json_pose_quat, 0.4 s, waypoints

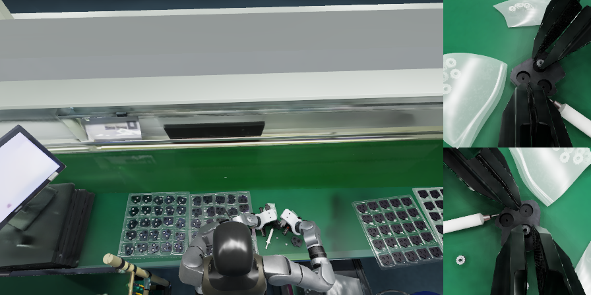R 223 -240 20, 41 50 -76, 77 -64 -1, 6. L 233 -209 15, 14 -77 -62, -98 -19 0, 0. Camera -128 38 1177, 56 -1 -83, -3 -100 -1
{"right": {"position": [0.223, -0.240, 0.020], "rotation": [0.152, -0.851, -0.395, -0.310], "gripper": 0.006}, "left": {"position": [0.233, -0.209, 0.015], "rotation": [0.278, 0.694, -0.574, 0.333], "gripper": 0.000}}

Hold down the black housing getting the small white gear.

{"right": {"position": [0.223, -0.240, 0.018], "rotation": [0.153, -0.852, -0.395, -0.308], "gripper": 0.003}, "left": {"position": [0.228, -0.207, 0.003], "rotation": [0.280, 0.694, -0.577, 0.328]}}
